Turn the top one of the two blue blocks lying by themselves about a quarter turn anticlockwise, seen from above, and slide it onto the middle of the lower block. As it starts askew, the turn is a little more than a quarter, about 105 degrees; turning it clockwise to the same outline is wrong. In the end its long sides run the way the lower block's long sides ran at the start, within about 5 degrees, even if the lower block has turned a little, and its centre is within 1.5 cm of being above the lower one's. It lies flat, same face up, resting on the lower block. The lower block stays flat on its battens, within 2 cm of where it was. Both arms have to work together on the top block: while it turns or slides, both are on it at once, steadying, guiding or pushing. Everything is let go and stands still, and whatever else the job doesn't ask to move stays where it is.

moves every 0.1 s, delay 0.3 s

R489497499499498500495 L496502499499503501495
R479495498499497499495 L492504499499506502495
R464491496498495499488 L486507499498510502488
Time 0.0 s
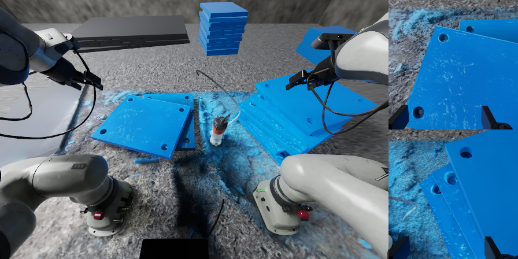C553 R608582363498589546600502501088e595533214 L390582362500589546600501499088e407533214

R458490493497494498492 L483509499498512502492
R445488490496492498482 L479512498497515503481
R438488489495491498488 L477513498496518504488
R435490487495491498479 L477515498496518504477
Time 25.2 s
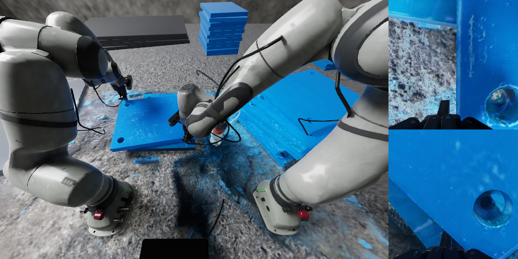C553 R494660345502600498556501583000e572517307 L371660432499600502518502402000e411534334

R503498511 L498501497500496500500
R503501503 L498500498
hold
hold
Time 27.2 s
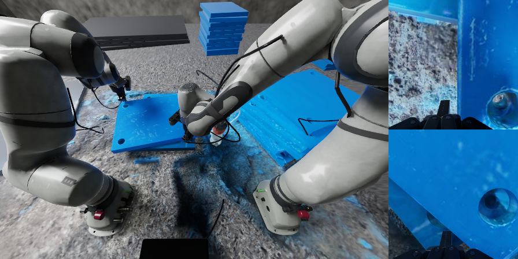C553 R495660347501600498557501582000e573517307 L370660429500600503523503403000e410533333

R499497516 L499506486
R507497535501505501500 L488506467498492499500
R515497553501511502500 L476506449497484499500
R518498569503515501500 L472506433496482499500
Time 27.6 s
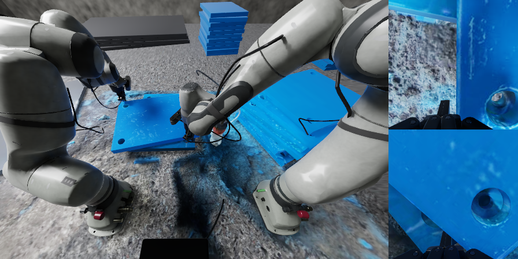C553 R495660348501600498556501583000e573517307 L370660429499600503522503403000e409532332

R500500500500500500500 L500500500500500500500
R500500500500500500500 L500500500500500500500
R499496512501504501500 L508500512
R504499513 L502499506
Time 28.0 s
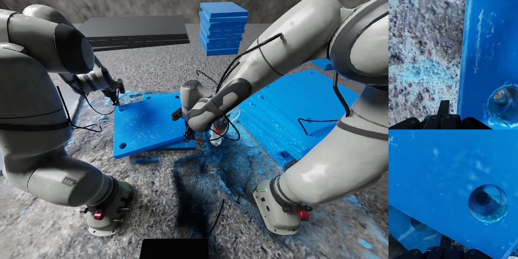C553 R496660349502600497563501577000e573517308 L361660417499600503541503409000e408528328

R498502493
R497499495
R506499508501494501500 L499499497498503499500
R511500515502488502500 L498498494496506499500
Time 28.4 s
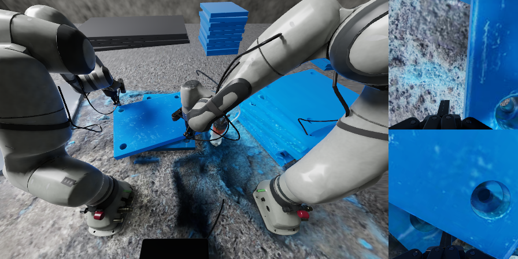C553 R496660350501600497565501576000e573517308 L363660419499600503541503409000e408528328

R507498516502493501500 L497498494497504499500
R501497512 L499500495
R497495515 L502502495
R495494519 L502501495
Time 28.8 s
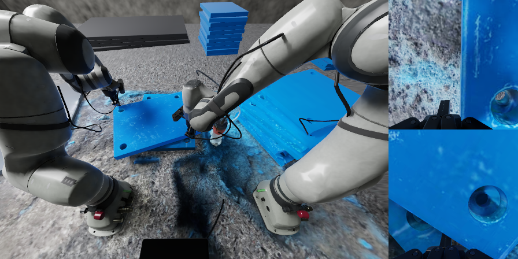C553 R498660353500600499557501582000e574517308 L362660417500600500536500407000e407528328

R499494544502508502500 L491500481500492500500
R502494569503516502500 L481500465500484500500
R500500500500500500500 L500500500500500500500
R500500500500500500500 L500500500500500500500
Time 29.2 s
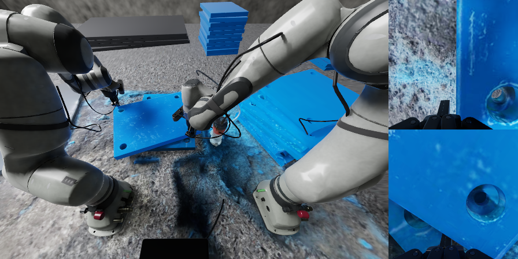C553 R498660353503600497556501583000e574517309 L362661416500600500537500407000e407527328

R497495513502511501500 L515503514498502499500
R502498510500503500500 L511502512
R499502496 L498500501
R498500497 L496498497
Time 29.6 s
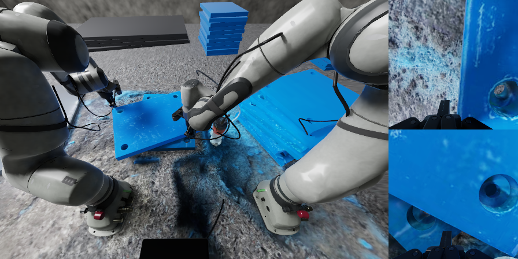C553 R498659354502600497563501577000e573517309 L360660414500600501545501411000e406526327

R502499506501500501500 L498497496499504500500
R503500512502499503500 L496497492499507500500
R502499513 L496497492499504500500
R499498513 L499499493
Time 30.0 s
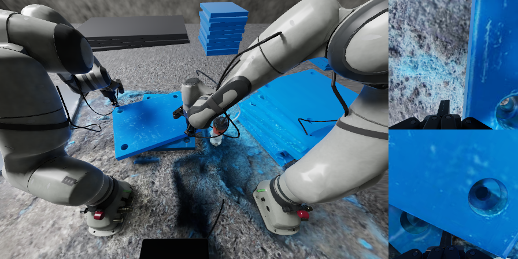C553 R498659355502600497564501577000e574517309 L361661416499600501544501410000e407527328

R500500500500500500500 L500500500
R500500500 L500500500
R501501496
R500500497
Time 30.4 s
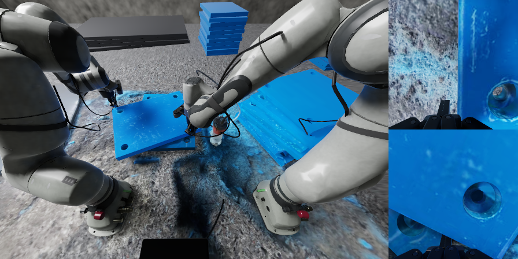C553 R498659356501600498563501577000e574517309 L360660414500600499540500408000e406526327

R501501497
hold
R499499504502497501500 L500499498
R498498508503495502500 L500499497500501499500
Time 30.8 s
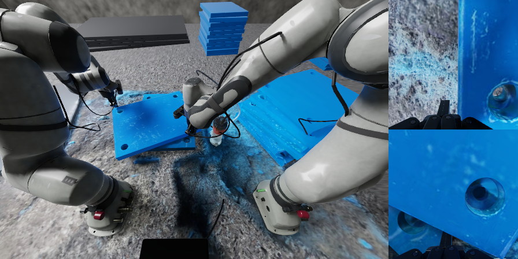C553 R499660355501600497564501577000e574517309 L360660414500600499540500408000e406526327

R498497509502497501500 L501499496
R498497510 L501500496
R497495514 L502502495
R496494518 L503503493
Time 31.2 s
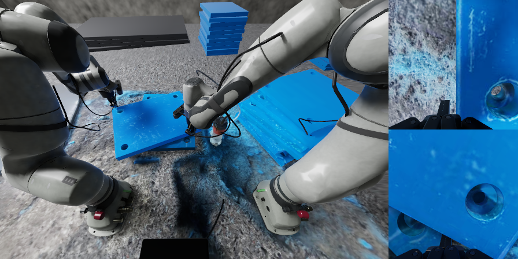C553 R498659356500600499561500580000e574517309 L360660413500600499539500408000e406526327

R499494542503508502500 L494503477500492500500
R502494566505516502500 L485503460499484499500
R500500500500500500500 L500500500500500500500
R500500500500500500500 L500500500500500500500
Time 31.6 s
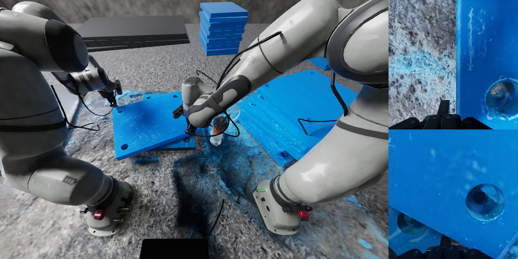C553 R498659357502600498562501578000e574518310 L359660413499600501542501409000e406526326

R499500479500503500500 L496501493500494500500
R502498500 L492500490
R501501502 L502498501
R503502509500508501500 L507500501499501499500
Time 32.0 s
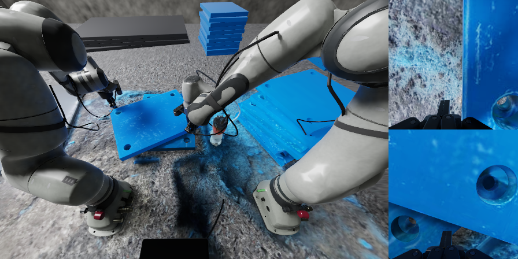C553 R499659359502600497568500574000e573518311 L358660411498600502549502413000e405525325

R506501519502516502500 L507500497497502498500
R503501520501512502500 L505501495498502498500
R495500513500505501500 L505503493
R490498511 L506505490
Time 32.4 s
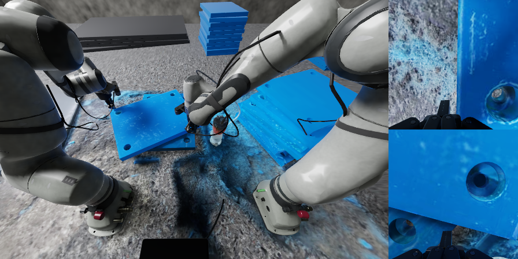C553 R500659361501600499574500567000e573518310 L357660409499600502548502412000e405524324

R490496516 L507506487
R495497534505507501500 L501506466498492498500
R499497552509515501500 L494507445497484498500
R501497564512517501500 L494507428497482498500
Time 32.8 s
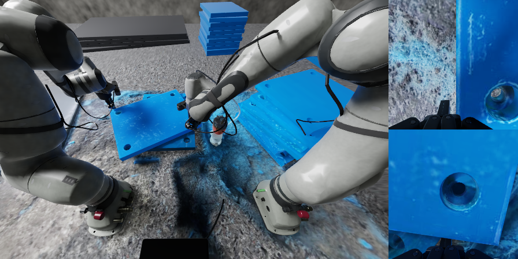C553 R501659365502600498580500560000e573519312 L358659409499600502547502412000e404523323

R500500500500500500500 L500500500500500500500
R500500500500500500500 L500500500500500500500
R497500487498497502500 L496499494
R499499489 L495496498
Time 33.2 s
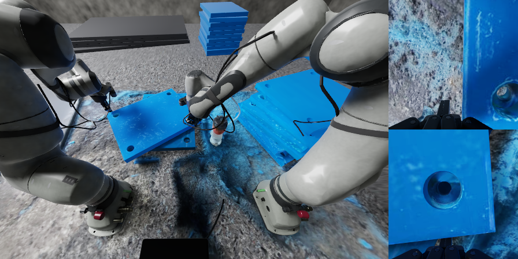C553 R502659374504600503589495545001e572520314 L354659404499600503557503418000e403521320

R500499497
L502501501
R504500506504507500500 L504503498498500499500
R509499513509514499500 L507505496495501498500
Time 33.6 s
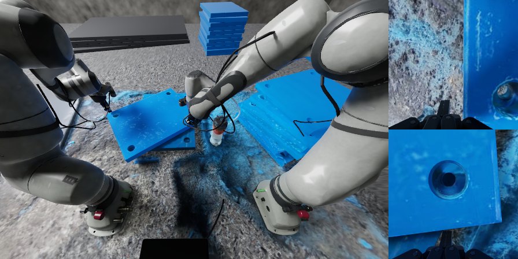C553 R502659372503600502588496547001e572520313 L353659403499600504557504418000e403521320

R507498512511513498500 L508505494496501499500
R499498506509512499500 L505504494
R495498505505506499500 L506505490
R497498507 L508507486
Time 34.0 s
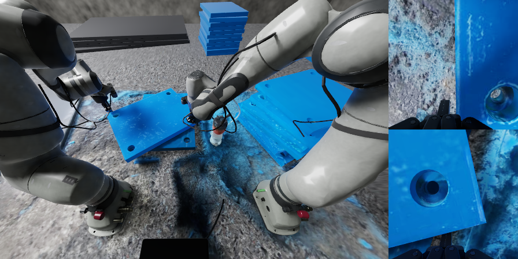C553 R504659376505599509594492534001e572519312 L355660402500600500556500417000e403522321

R500498524504507501500 L506507462499492499500
R504498541507515502500 L503507438498484498500
R500500500500500500500 L500500500500500500500
R500500500500500500500 L500500500500500500500
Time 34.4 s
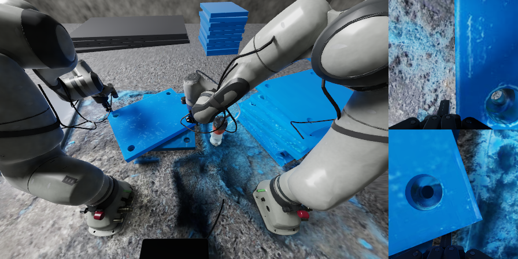C553 R504659376508599514596489524000e571519310 L355660401498600502558503419000e403521320

R502502501 L501503493500495499500
R500503496 L499498501
L502499505
hold
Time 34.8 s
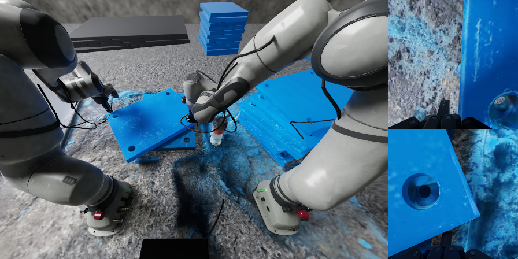C553 R504659376509599514596488524000e570519310 L354661401498600503563504422000e403521320

R503500505502504501500 L502500497497503499500
R506499511505507502500 L504498495495506497500
R504499511504504501500 L503500494497504498500
R499499506 L503503493
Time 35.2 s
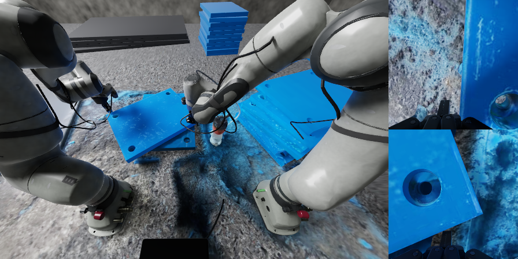C553 R504659376508599514597488523000e570519310 L354660401498600503562504422000e403521320

R495497506 L505506491
R494497508 L507506489
R496497526505506502500 L505506465498493498500
R498497545509514502500 L503506442498485498500
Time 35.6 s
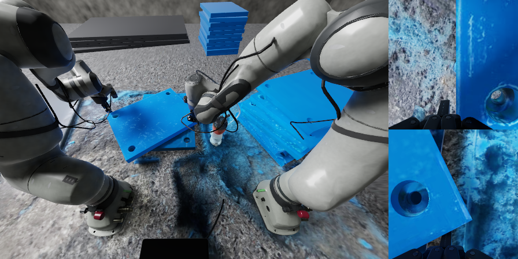C553 R506659378509598517598488518000e570519310 L355660400499600501559501419000e403520319

R495497561512516503500 L505506422497482497500
R491498562512515503500 L510506419497482498500
R500500500500500500500 L500500500500500500500
R500500500500500500500 L500500500500500500500
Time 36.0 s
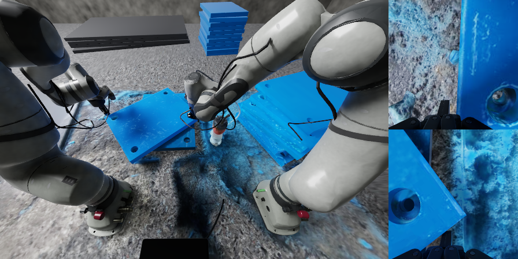C553 R507659385511597520599488507000e569520312 L353660395499600503567503426000e402518316

R499494505503504502500 L504502521496500498500
R500498509 L504502520
R500505494
L499499495
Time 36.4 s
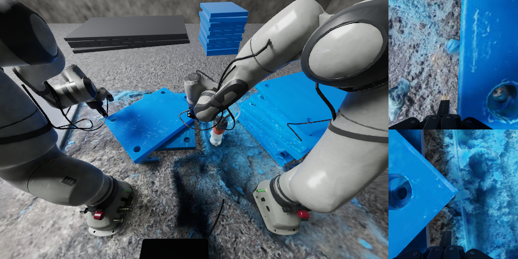C553 R506658386511597521599490496000e569520312 L352660392498600501572502431000e401517314

R499503504505506500500 L499499493501502498500
R497507505510512500500 L500502485500504497500
R495507504510510499500 L502504482500502497500
R495503504506506499500 L506503488
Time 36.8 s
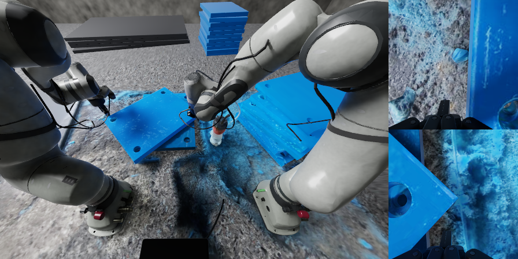C553 R506659387511597523599490493000e568521312 L352660394498600500571501430000e402519317

R498497508503503500500 L510505492
R498498506 L513507488
R498501517504507501500 L515506462499493499500
R498501532509513502500 L518507436498486498500
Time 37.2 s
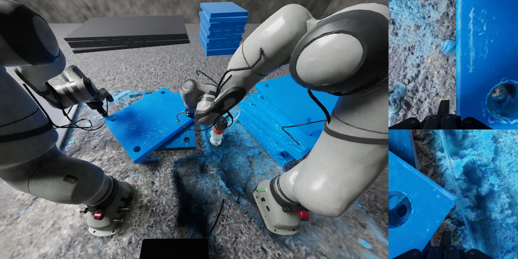C553 R505660388515594531598491480000e565522312 L352661389500600501570501428000e400517314

R494500545514511500500 L523507416497483497500
R500500500500500500500 L500500500500500500500
R500500500500500500500 L500500500500500500500
R501497496498503503500 L501499494
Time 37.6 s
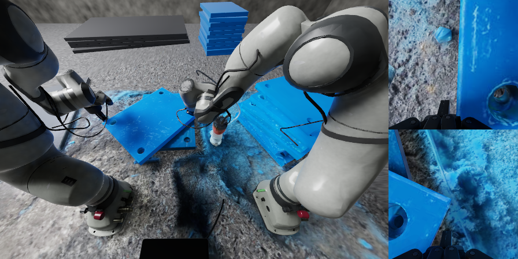C553 R506660393518592534595493468000e563523312 L353661381498600504577504436000e399514309

R503499504 L499497496
R498503499
R499500504505504502500 L503499497497500499500
R500498509509508504500 L504498493495499498500
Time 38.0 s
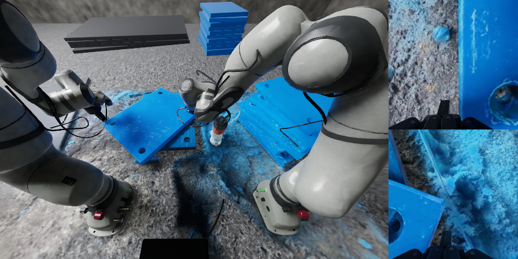C553 R506660394519592535594494466000e563523312 L353661381498600504576504435000e399514307

R498499507507505502500 L504498493496499498500
R496499505 L507502492
R493498506 L509505490
R491497507 L512506487
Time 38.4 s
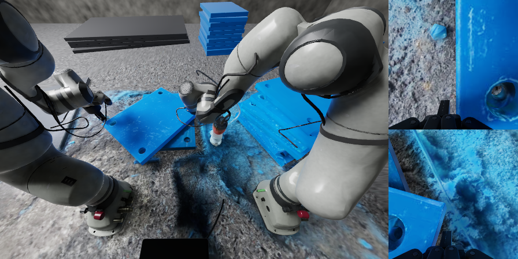C553 R506660396519590540591499459000e562524312 L353660380499600501577501436000e399514307

R487497526508499498500 L516507461499492499500
R484497544515499495500 L519507435498484498500
R500500500500500500500 L500500500500500500500
R500500500500500500500 L500500500500500500500
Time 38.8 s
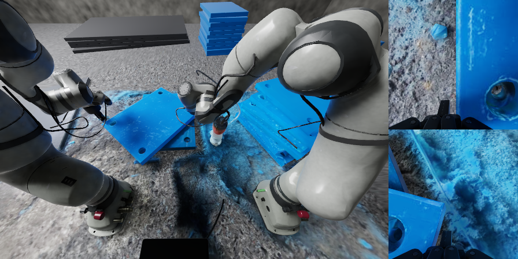C553 R506660396521589540591498458000e561524312 L353660379498600502578503438000e399513306

R498494512505500498500 L505502486500497500500
R500504498 L503499484
R500502495 L498497500
R501498502 L501501502
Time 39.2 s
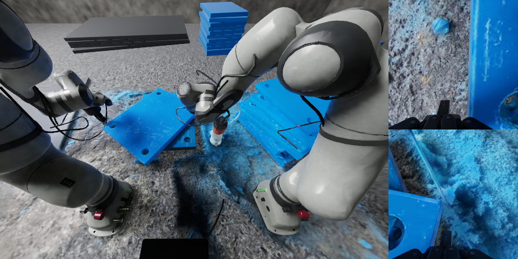C553 R507659398522588542591497458000e561524312 L354660375497600503582504442000e398513304

R500499505501499501500 L504500497498501499500
R497498507502498503500 L505499492496502497500
R495497508501499502500 L506500491497502497500
R493496506 L509503489498500498500
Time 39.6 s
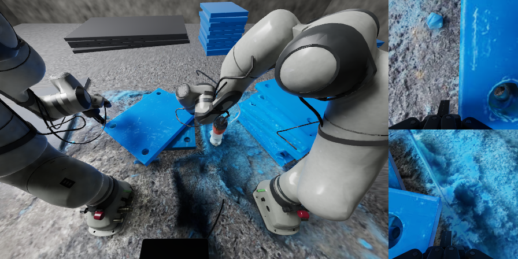C553 R506659397523587543590497457000e560525312 L354660373497600504582504442000e397511300

R487496522507500497500 L512504470499493498500
R481496538514499495500 L515504450498487498500
R474496548516498496500 L520504437498486497500
R471497546512498498500 L522505439498485497500
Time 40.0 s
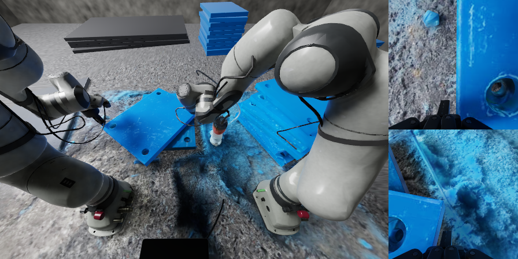C553 R506659399523587544591498458000e559525312 L354659372498600502582503443000e396511299

R500500500500500500500 L500500500500500500500
R500500500500500500500 L500500500500500500500
R496491510504499500500 L502502499
R499498504 L502500497
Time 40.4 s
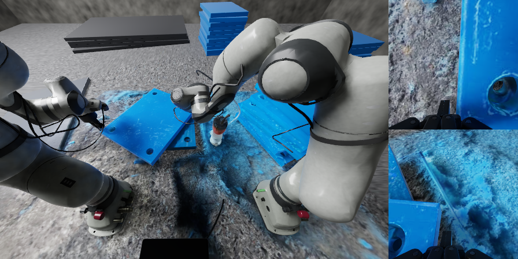C553 R505660405528581552590497456000e554529314 L354660364498600500588502453000e393509293

R502504494 L498498503e500500500
hold
R500501506502499501500 L505499502500502499500
R498505510504498501500 L508498502501504498500
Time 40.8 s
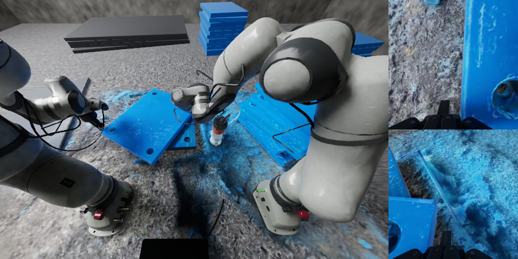C553 R504659405528580553590497457000e555529313 L354660364498600500589501454000e394510294

R496504508503498500500 L509499500501503498500
R493500504 L507501496
R491496502 L506503493
R489496503 L508504491
